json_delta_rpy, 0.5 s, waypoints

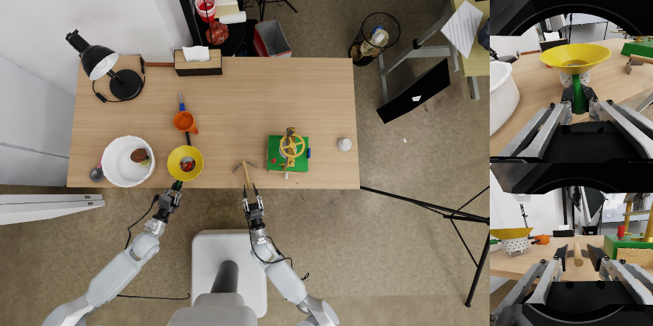R 507 -130 68, 97 19 13, 20 -98 -4, 39. L 534 174 70, 88 -35 -31, -37 -93 1, 16. Camera 474 -110 1127, 13 0 -99, -2 -100 0

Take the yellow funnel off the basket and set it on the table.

{"right": {"position": {"x": 20.8, "y": 49.7, "z": 40.0}, "rotation": {"roll": 9.9, "pitch": 15.7, "yaw": 9.0}, "grip": 0.40}, "left": {"position": {"x": -0.2, "y": 0.0, "z": -0.2}, "rotation": {"roll": 0.0, "pitch": 0.2, "yaw": 0.0}, "grip": 0.00}}
